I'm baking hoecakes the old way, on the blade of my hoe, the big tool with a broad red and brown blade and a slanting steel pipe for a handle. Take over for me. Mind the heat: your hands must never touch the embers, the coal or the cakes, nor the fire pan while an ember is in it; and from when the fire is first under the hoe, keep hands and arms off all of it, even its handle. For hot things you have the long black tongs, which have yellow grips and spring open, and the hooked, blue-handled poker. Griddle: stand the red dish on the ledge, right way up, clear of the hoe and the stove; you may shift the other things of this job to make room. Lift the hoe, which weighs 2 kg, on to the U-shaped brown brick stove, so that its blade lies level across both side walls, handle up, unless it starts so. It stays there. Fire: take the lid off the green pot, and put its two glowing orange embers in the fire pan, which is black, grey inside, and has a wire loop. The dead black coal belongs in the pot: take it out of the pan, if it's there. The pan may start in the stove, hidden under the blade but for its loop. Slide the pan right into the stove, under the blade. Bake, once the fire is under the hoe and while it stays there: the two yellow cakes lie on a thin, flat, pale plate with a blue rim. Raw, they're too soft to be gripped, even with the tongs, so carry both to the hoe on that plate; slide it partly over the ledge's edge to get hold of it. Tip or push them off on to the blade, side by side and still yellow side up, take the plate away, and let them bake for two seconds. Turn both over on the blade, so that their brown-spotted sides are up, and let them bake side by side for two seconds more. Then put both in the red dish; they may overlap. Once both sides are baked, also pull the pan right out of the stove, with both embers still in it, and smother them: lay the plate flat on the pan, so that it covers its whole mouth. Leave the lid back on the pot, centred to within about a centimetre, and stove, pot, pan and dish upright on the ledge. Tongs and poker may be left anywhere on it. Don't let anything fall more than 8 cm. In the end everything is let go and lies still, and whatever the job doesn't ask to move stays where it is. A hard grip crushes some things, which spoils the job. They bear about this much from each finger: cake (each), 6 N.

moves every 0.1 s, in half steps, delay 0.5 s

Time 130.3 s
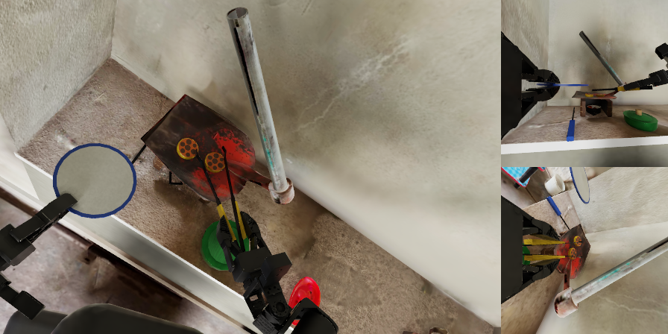C561 R575710297472535590596504528043e637637196 L490706299566501575499600500005e392651267

R514498498
R512498500
R506500499
hold
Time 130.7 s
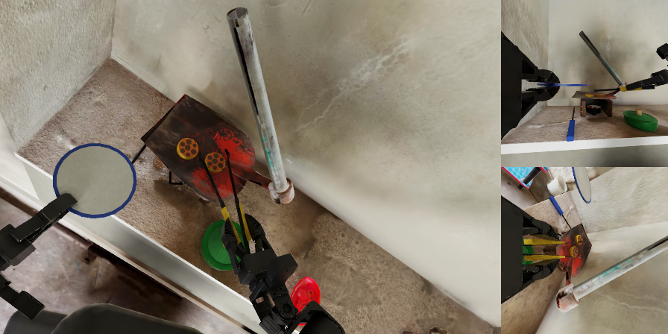C561 R578711296472536589596504529043e637636192 L490706299566501575499600500005e392651267

hold
hold
hold
R502518500
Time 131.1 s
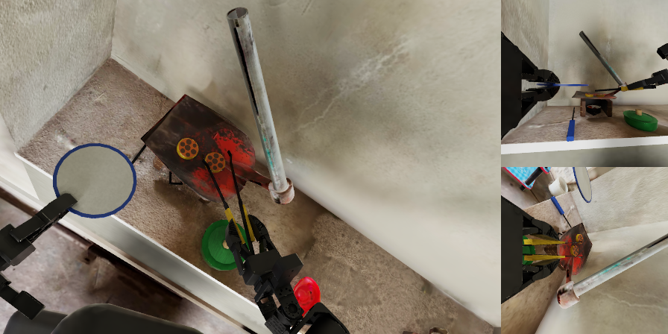C561 R580710296471537588595504530043e637635191 L490706299566501575499600500005e392651267

R502538500498502500500
R498546498
R497540495
R498524498500500500493
R499512496500500500493
R498502498500500500494
R498502498
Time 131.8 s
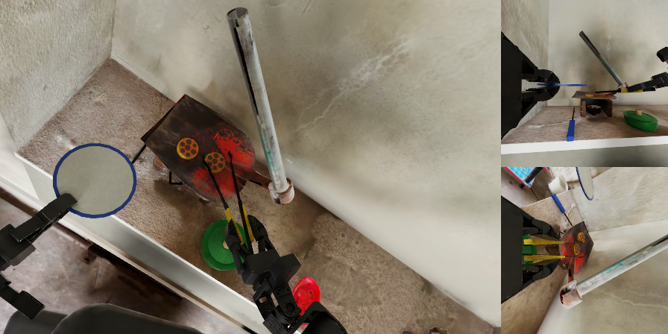C561 R581714296472537588596504529043e637636193 L490706299566501575499600500005e392651267

R498502498
R498502498
R498504498
R498502498498500500493
